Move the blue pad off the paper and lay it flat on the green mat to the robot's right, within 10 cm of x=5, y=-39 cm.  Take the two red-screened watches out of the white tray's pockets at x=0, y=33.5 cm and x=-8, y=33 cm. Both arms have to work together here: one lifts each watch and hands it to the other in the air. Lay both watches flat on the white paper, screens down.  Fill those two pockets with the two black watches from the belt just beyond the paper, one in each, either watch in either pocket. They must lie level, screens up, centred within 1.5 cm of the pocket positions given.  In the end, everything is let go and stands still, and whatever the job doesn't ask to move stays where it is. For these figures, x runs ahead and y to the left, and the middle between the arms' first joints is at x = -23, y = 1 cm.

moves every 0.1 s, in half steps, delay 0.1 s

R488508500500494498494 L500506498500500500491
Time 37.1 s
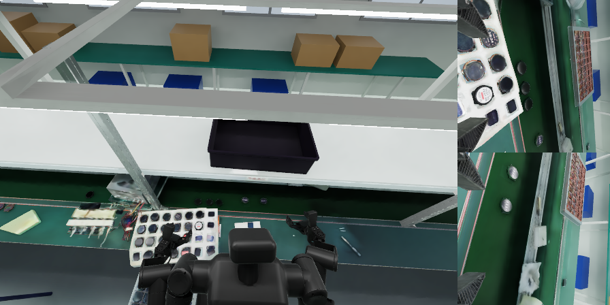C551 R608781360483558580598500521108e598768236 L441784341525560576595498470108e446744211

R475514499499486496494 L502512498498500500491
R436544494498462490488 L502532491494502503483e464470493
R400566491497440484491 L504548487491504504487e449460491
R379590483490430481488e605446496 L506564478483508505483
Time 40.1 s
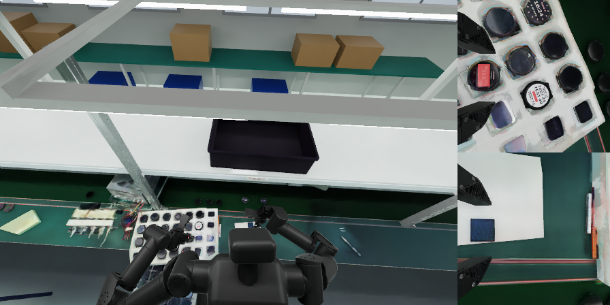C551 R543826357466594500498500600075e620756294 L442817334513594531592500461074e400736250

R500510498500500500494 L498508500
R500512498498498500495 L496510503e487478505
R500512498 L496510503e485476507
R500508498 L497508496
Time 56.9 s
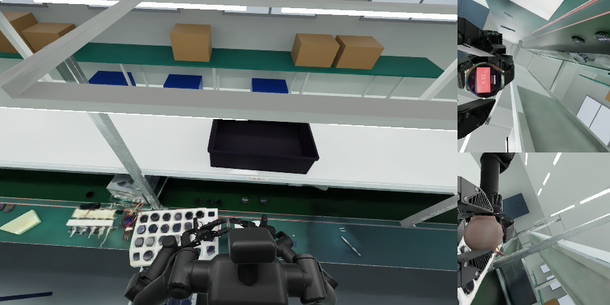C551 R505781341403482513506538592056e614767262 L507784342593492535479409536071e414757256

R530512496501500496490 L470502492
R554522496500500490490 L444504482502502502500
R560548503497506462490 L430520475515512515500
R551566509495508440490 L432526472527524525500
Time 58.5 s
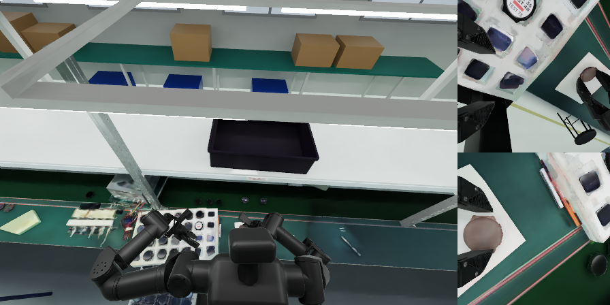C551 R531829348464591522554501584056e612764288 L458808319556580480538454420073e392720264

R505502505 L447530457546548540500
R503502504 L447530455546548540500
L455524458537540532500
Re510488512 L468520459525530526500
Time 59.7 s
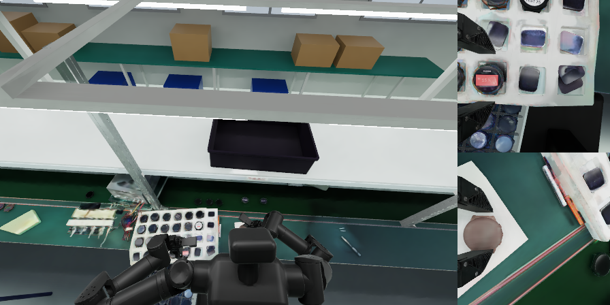C551 R531829348464591523554500584056e615762290 L444815311520598502509500400073e394711245

hold
R500500500500500500517 L496506499
R498500500500500500517 L491512498
R500498498500500500514 L491532496
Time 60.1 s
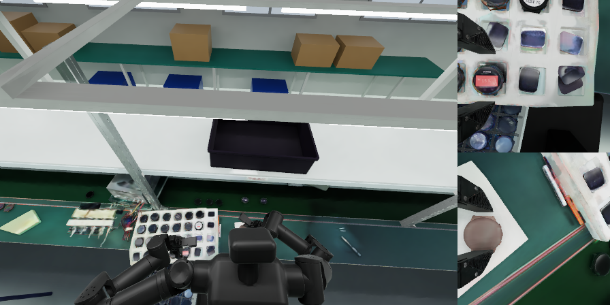C551 R532829348464591523554500584066e615761291 L443816311520598503508501400073e394711246

R500496498500500500506 L495546493
R498470498e505490515 L501536494
R498446498498500502500e502490522 L503518495
R498438509490504514505 L502506498498502500469
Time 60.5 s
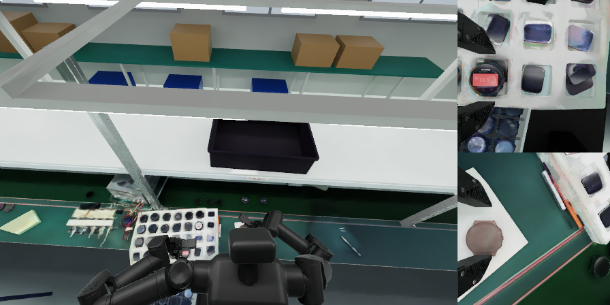C551 R531825347464591521554502584071e616760292 L443822311520598503509501400073e393712248

R495448507481510526505 L500504498498502500469
R495460505472512534506 L500504498500502500476
R496470501467514539500e547464501 L500502500500500500487
R496472501467514539505e547462499 L500502500500500498487
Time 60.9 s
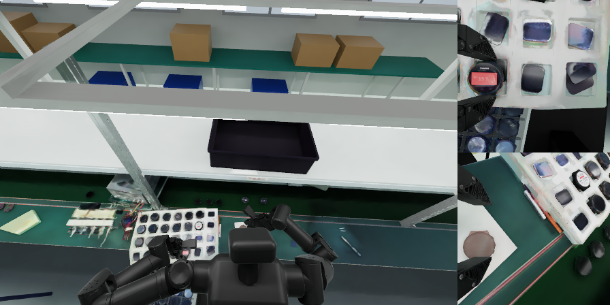C551 R527815346443582507555532577077e619757292 L443822310520598502508501400056e393712249

R503474504466514535500 L500502500500500498487
R496472501466514537500 L500490500
R494472503467514539500 L500480500
R493474497465514539500 L513456506501498494490
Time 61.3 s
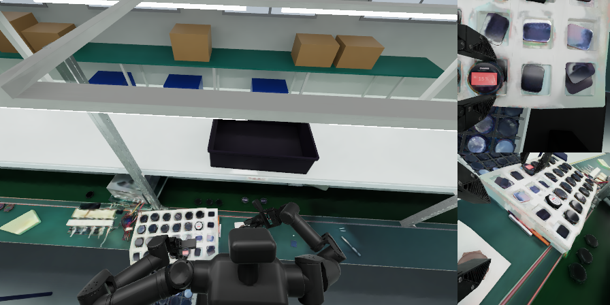C551 R525808346423563495548563561080e625754291 L443821310520598502508500400056e394712246

R493474497465514539500 L527438511504498487490
R493474497465514539500 L568436536510492466490
R491474498465514539500 L600442554513488449490
R489474498465514541500 L613444568517486440490
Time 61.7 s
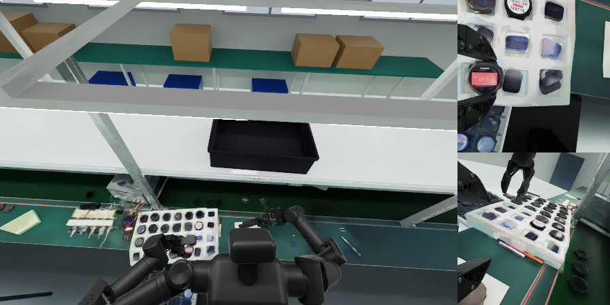C551 R523802345407536490530587539080e624755288 L456808316542590508513502401056e397715240

R489474498465512541500 L617446569516484436490
R491474496463512540500 L619446567516484434490
R489472496463512540500 L621446566516486436490
R491474494463512540500 L622448564514486436490
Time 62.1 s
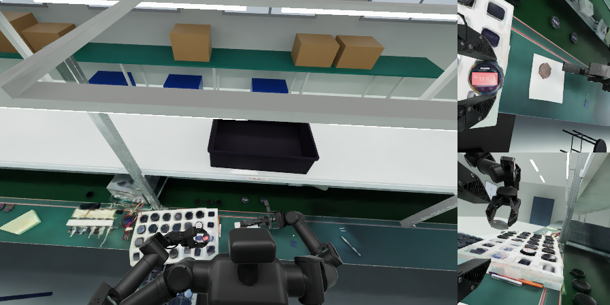C551 R521795345400505494504599514080e620759286 L481796330576560524526505404056e400727241

R489474494463512540500 L626446561514486434490
R491476494466512537500 L617450557515488438490
R491478494468512537500 L610452554513490440490
R495488495480506524500 L575466539509494460490
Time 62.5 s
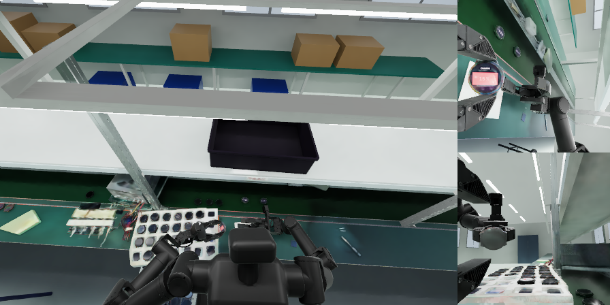C551 R519788344403477504477597491080e616763284 L504786341591520536536501407056e406742245

R495496495490502510500 L543482520504496479490
L514494510501498494490
L504500501
hold
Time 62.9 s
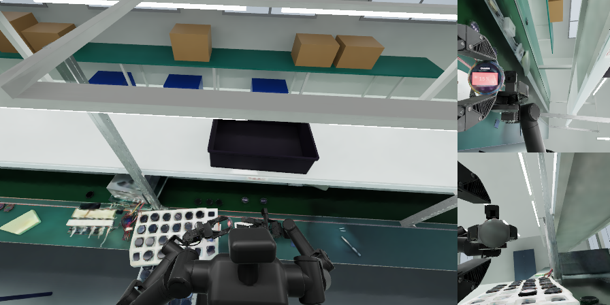C551 R518788344404473506473595488080e614765283 L509783344592511538538499408056e412751247

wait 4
R492498500
R486496501
R464488503
R446484506500500502500
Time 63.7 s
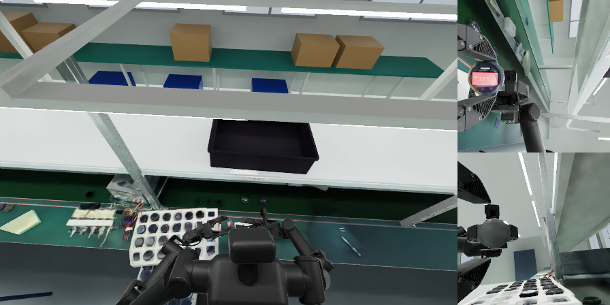C551 R515787344404474506473595487080e612766283 L509784344592511538538500407056e412751247

R448482504
R458486502
R478492504
R492496502
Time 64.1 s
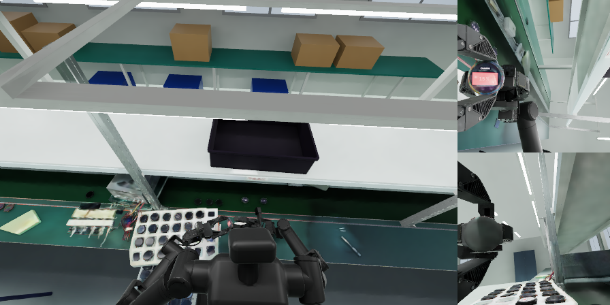C551 R507784344404472506472595487080e608768283 L509783344592511538538500407056e412751247

R498500502500500502461
R498500502500502502461
R498502500502500500468
R500502500502500500487
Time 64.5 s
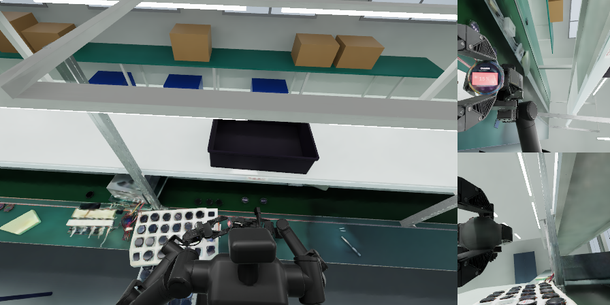C551 R506784344404472506471595487054e607768283 L509783344592511538538500407056e412751247

R500500500500500500489 L500500500500500500520
R500500500500500498489 L500500500500500500520
R502500500500500500489 L498500500500500500517
R504500501 L496500499500500500507
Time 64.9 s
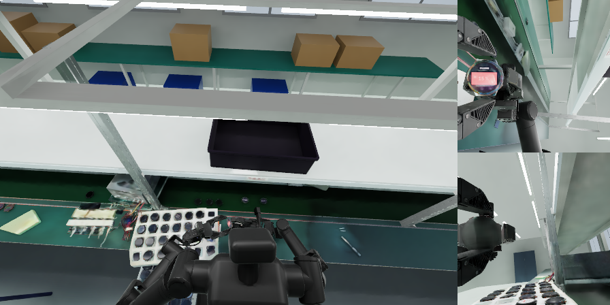C551 R507784344404472506471595488054e608768283 L509783344592511538538500407073e412750246

R528512499 L471498487
R554518496502500498490 L445494478
R562534494514496479490 L432498474
R558540495528492464490 L432498474
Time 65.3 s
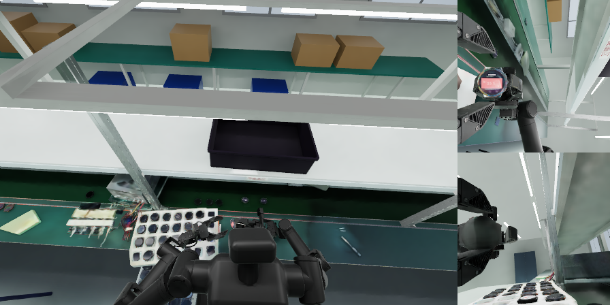C551 R514789343403477504476597490054e613765283 L501782340592510537538500407074e410746244

R552538496542486451490 L456502484
R548542497550484444490 L478504494
R544542496554482441490 L494502499
R544542494553482439490
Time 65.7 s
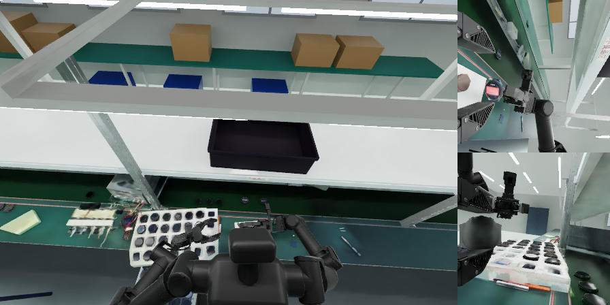C551 R525799341402517492514596522054e623758284 L496782338592511538538499407074e408742241

R544542494554482441490
R544540494552482441490e530474488
R543542490551482439490e522482488
R540542486552480441490
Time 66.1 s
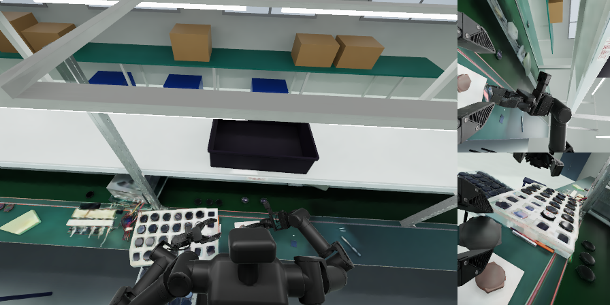C551 R534810341421561495547566558054e630752283 L496782338592511538538499407074e408742241

R542544486550480442490
R541546482549480440490
R535550483545482447490
R527554483540482452490
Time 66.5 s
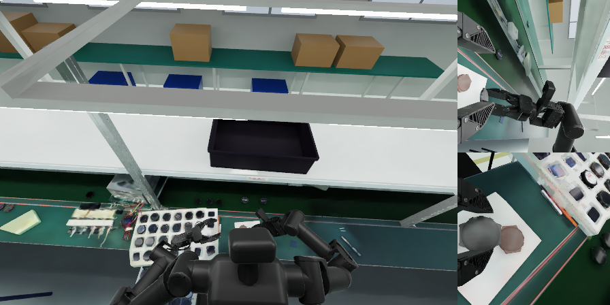C551 R544820341452587515557517580054e632750281 L496782338592511538538499407074e408742241

R517554482525488469490 L500500502
R499548482510494488490 L503502504
R501532494 L520518529489486506500
R501520494e503494507 L537536554480472512500
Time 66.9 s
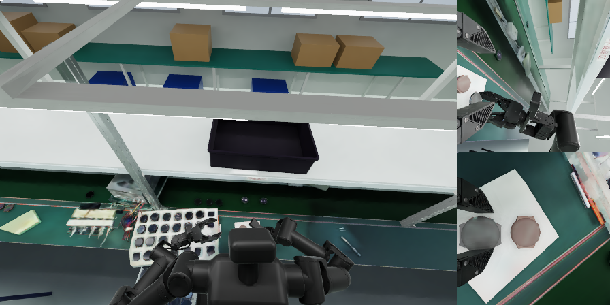C551 R547829339465591523554500584054e631751281 L496784341590515541542497409074e409744242

R500506498e506490511 L564544577474460515500e537554511
R504502501 L577554595469450518500e565588530
L587550603467448519500
L589546605469450518500
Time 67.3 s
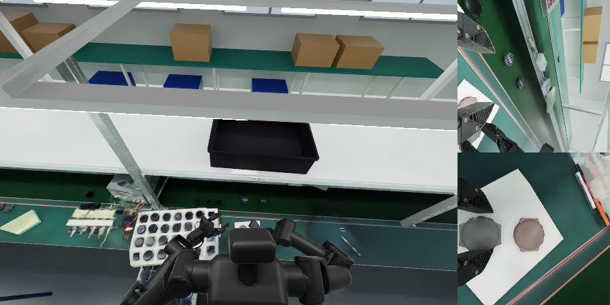C551 R546830338465591523554500584054e632751281 L507799360566540563572488432074e422758249

L594542608471450518500
L594542610469448518500
L596546610467448519500
L596548610467450517500
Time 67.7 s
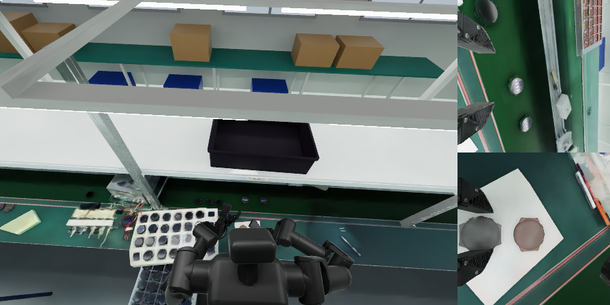C551 R547830338465591523554500584054e632750282 L521812381530565570595490469074e453775271

L593552604467452517500e586470701
Re504492509 L574562612466448523500e541426745
Re504490511 L557548587472460522500e526414711
L527532566482472522500e523412663
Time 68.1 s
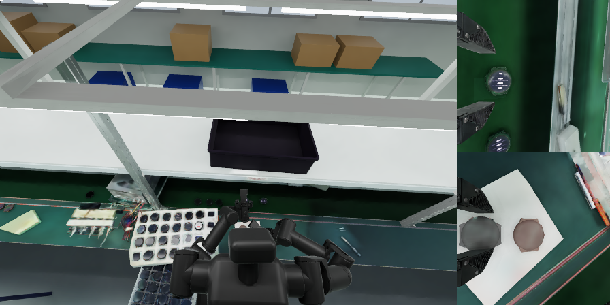C551 R547830338465591523554500584054e632750282 L538822397504581559600494501074e471771300

L502510540497488515500
L498500513501500506500
hold
hold
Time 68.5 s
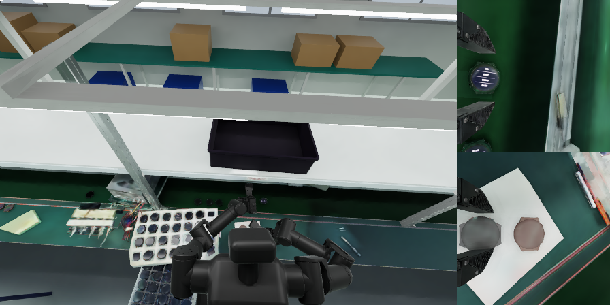C551 R547830338465591523554500584054e632749283 L537824402496582557600500506074e473763315

hold
hold
hold
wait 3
R500500500500500500519 L501504496
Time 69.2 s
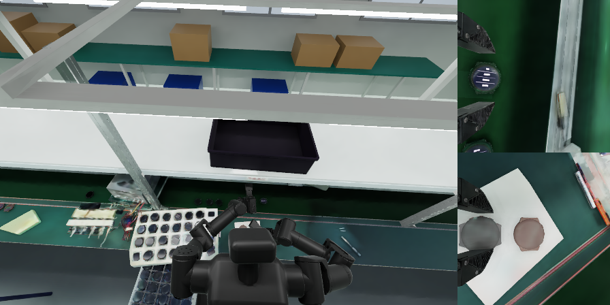C551 R547830338465591523554500584054e632749283 L538824402497582557600500506074e473763315

R500498500500500500519 L501508494
R500498500500500500516 L502530498
R502496500500500500506 L501548506500502500500e498490513
R515472493 L500544508e500484520
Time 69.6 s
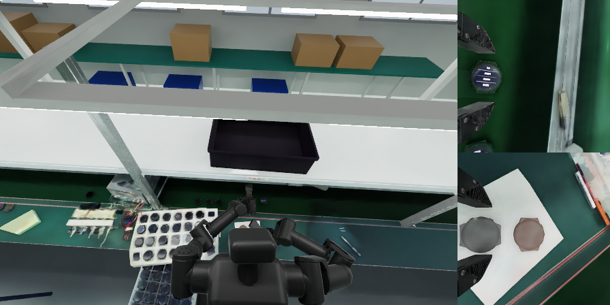C551 R547829338465591523554500584071e633748282 L539829401498582557600499505074e473762315

R528450485 L493528518
R535446491502502502500 L496514513500500502468
R536452499504506501500 L501506504500500502468
R532474528509514504505 L504498501500500500474
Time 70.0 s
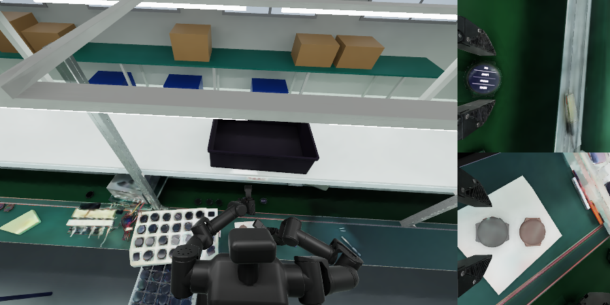C551 R553820337464590525556499583071e638743280 L538832404497582557600501505056e473760318

R524492552514520510505 L502500502500500500487e490490514
R526506560514524510506 L502500500500500500487e489488516
R528510560514524510500 L495498505502500502487
R524508563514524510500 L498490500
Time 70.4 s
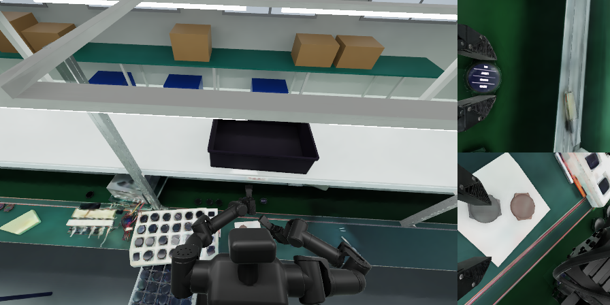C551 R557818349463583540568495573077e641740275 L538832404497582557600501505056e472759320

R526510560514524510500 L500480500
R522508563514524510500 L492456491500504500490
R524510561512524510500 L485436485500508500490e442488517
R522506563514526511500 L452444454500524498490e384496502
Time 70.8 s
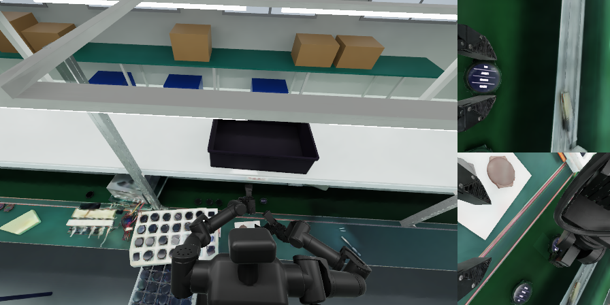C551 R561819363465576555580494560077e640742272 L536825402498582557600501503056e464759319

R525508565514526510500 L424462425502538500490
R522510561514524510500 L399486399498544500490
R523506565514524511500e466544482 L403490386496548499490
R522508563514524511500e462548483 L397494385496548501490
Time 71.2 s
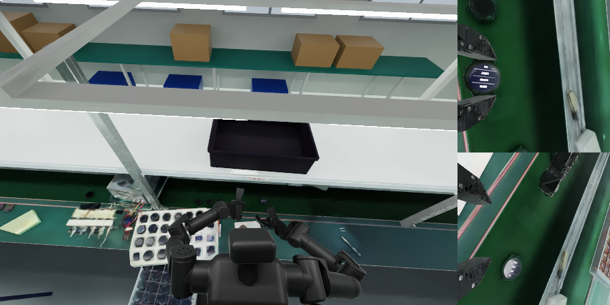C551 R566819377471567569589494544077e635749270 L519818386515581556596501473055e436755313

R522508563514526511500 L396496382496548501490
R522508563514526511500 L396496382496548501490e360420419
R522508563514524511500 L393496380496548501490e373404410
R522514559514522510500 L396494382494546499490
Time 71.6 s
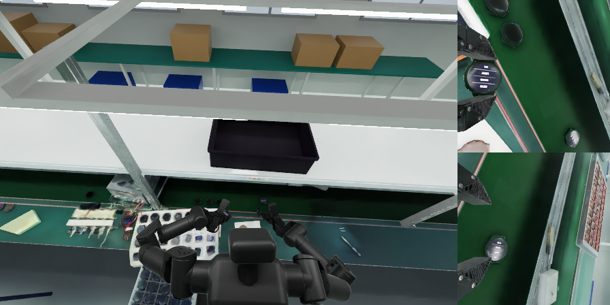C551 R571820389479556580596497528077e627757269 L498816366533581548580502440055e408739299

R520518559514522508500 L395492380494546499490
R511516537507514507500 L395492380494544501490
R501508518503506504500 L394496374492544502490
R502502508 L395496376492544500490
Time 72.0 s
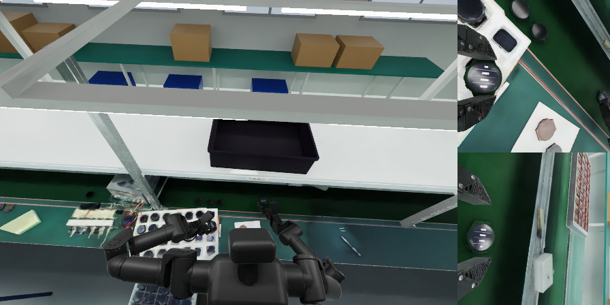C551 R574823397485551585598500518077e621762270 L477813345547582534554504416055e392713283

L393496376491544498490
L389496377492542500490
L385496379494540499490
L402504395494534499490e512434498
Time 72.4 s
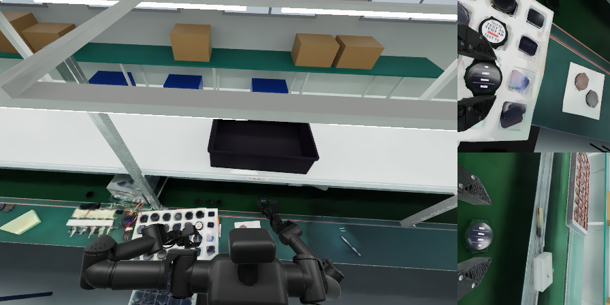C551 R574823398485550585599500517077e621763271 L457811323555582515521503402055e390691274

L414514411494528499490e508466509
L451526444493514497490
L475536474493500497490
L502522487497496494490
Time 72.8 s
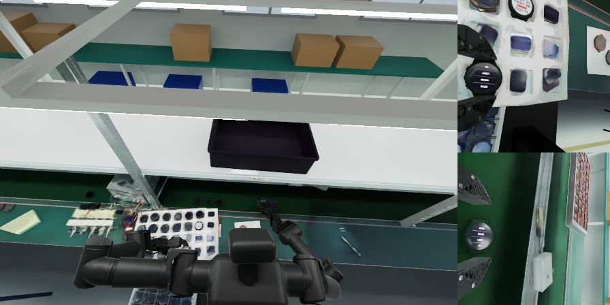C551 R574823398485550585599500517077e620763271 L445817312555583504505502400055e391686274

L504506491497494496490
L503496493497494496490
L507494493497494494490
L507494495497494494490
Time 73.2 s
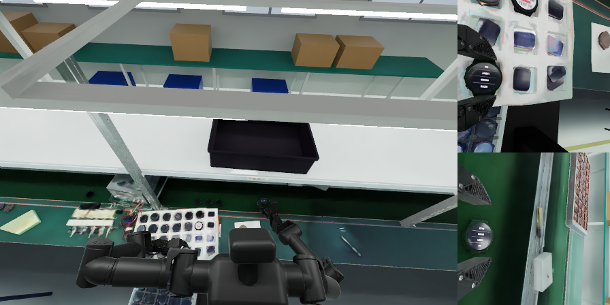C551 R574823398485550585599500517077e620763271 L445818311555583504505502400055e390689275

L503496495497494496490
L502496498
hold
hold
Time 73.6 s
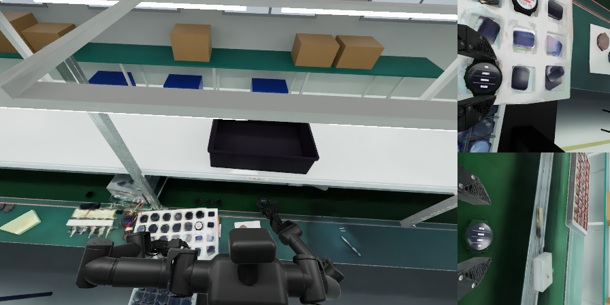C551 R574823398485550585599500517077e620763271 L445817311556583505507501400055e390689274

hold
hold
R502504498 L498506500
R505508495 L496512501
R507524497 L496516501
